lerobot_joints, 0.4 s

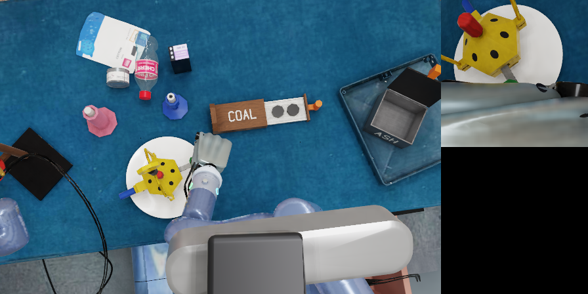R joints 98 -116 39 -70 39 93 -58, 378 56 85, -12 54 -84, 95 -19 -26, 18, tips -33 85 129, -30 127 130, -28 83 92, -42 84 79, -72 97 92. L joints -46 -62 -16 -94 -40 68 12, 383 545 153, 67 -30 -68, 16 95 -26, 35, tips 17 79 125, 15 136 127, 15 85 84, 29 85 71, 58 99 87. Camera 239 3 1121, 16 -1 -99, -6 -100 0
{"right_j1.pos": 98.1, "right_j2.pos": -115.9, "right_j3.pos": 39.3, "right_j4.pos": -70.4, "right_j5.pos": 38.7, "right_j6.pos": 93.4, "right_j7.pos": -58.0, "right_grip.pos": 20, "right_thumb_x.pos": -32.6, "right_thumb_y.pos": 84.8, "right_thumb_z.pos": 129.2, "right_index_x.pos": -30.2, "right_index_y.pos": 127.2, "right_index_z.pos": 129.9, "right_middle_x.pos": -27.8, "right_middle_y.pos": 83.3, "right_middle_z.pos": 91.9, "right_ring_x.pos": -42.0, "right_ring_y.pos": 84.3, "right_ring_z.pos": 78.6, "right_little_x.pos": -71.6, "right_little_y.pos": 97.4, "right_little_z.pos": 92.5, "left_j1.pos": -46.1, "left_j2.pos": -61.5, "left_j3.pos": -16.5, "left_j4.pos": -93.9, "left_j5.pos": -39.5, "left_j6.pos": 67.8, "left_j7.pos": 11.7, "left_grip.pos": 38, "left_thumb_x.pos": 17.2, "left_thumb_y.pos": 79.3, "left_thumb_z.pos": 124.6, "left_index_x.pos": 14.9, "left_index_y.pos": 135.8, "left_index_z.pos": 127.2, "left_middle_x.pos": 15.0, "left_middle_y.pos": 84.9, "left_middle_z.pos": 84.4, "left_ring_x.pos": 29.2, "left_ring_y.pos": 85.2, "left_ring_z.pos": 71.0, "left_little_x.pos": 57.8, "left_little_y.pos": 98.8, "left_little_z.pos": 87.2}

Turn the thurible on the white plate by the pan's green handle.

{"right_j1.pos": 101.4, "right_j2.pos": -115.7, "right_j3.pos": 37.8, "right_j4.pos": -68.4, "right_j5.pos": 43.7, "right_j6.pos": 94.1, "right_j7.pos": -54.8, "right_grip.pos": 46, "right_thumb_x.pos": -33.5, "right_thumb_y.pos": 82.3, "right_thumb_z.pos": 130.7, "right_index_x.pos": -32.1, "right_index_y.pos": 136.3, "right_index_z.pos": 132.2, "right_middle_x.pos": -27.8, "right_middle_y.pos": 83.3, "right_middle_z.pos": 91.9, "right_ring_x.pos": -42.0, "right_ring_y.pos": 84.3, "right_ring_z.pos": 78.6, "right_little_x.pos": -71.6, "right_little_y.pos": 97.5, "right_little_z.pos": 92.5, "left_j1.pos": -46.1, "left_j2.pos": -61.5, "left_j3.pos": -16.5, "left_j4.pos": -93.9, "left_j5.pos": -39.5, "left_j6.pos": 67.8, "left_j7.pos": 11.7, "left_grip.pos": 45, "left_thumb_x.pos": 17.0, "left_thumb_y.pos": 80.0, "left_thumb_z.pos": 124.3, "left_index_x.pos": 14.9, "left_index_y.pos": 135.5, "left_index_z.pos": 127.1, "left_middle_x.pos": 15.0, "left_middle_y.pos": 84.9, "left_middle_z.pos": 84.4, "left_ring_x.pos": 29.2, "left_ring_y.pos": 85.2, "left_ring_z.pos": 71.0, "left_little_x.pos": 57.8, "left_little_y.pos": 98.7, "left_little_z.pos": 87.2}
